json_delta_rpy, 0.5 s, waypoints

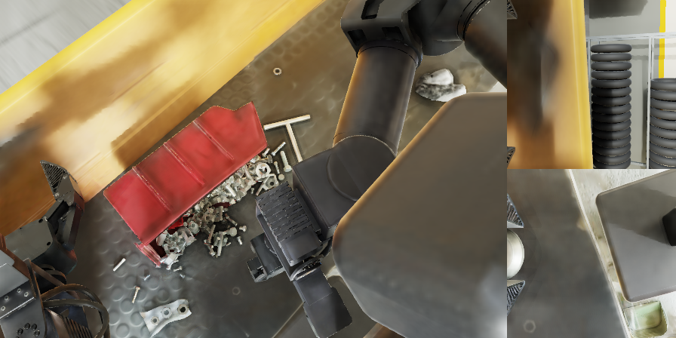R 196 2 46, 3 0 -100, 27 96 0, 48. L 485 225 270, 95 -16 -28, -16 -99 2, 103. Camera 117 129 789, 29 -27 -92, -67 -74 0

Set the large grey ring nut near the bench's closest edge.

{"right": {"position": {"x": -32.0, "y": -38.0, "z": -15.2}, "rotation": {"roll": 0.2, "pitch": 1.0, "yaw": 2.0}, "grip": 0.05}}
